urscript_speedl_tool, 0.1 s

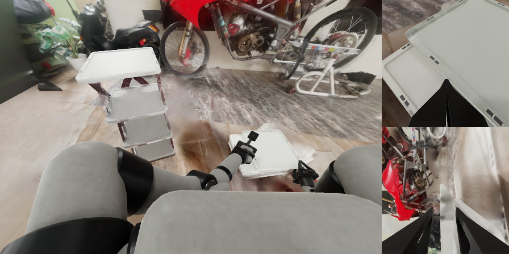R 587 646 344, 25 8 96, -1 100 -7, 36. L 335 638 445, 54 62 57, 73 -1 -68, 0. Base. Camera 738, 0 71 70, 100 1 0

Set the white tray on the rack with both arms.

speedl(in_tool([-0.002, 0.004, -0.002, 0.00, 0.00, 0.00]), a=5) # right
rq_move(255) # right
speedl(in_tool([0.071, -0.030, -0.084, 0.03, 0.02, 0.00]), a=5) # left
rq_move(255) # left
set_base([0.000, 0.000, 0.00])
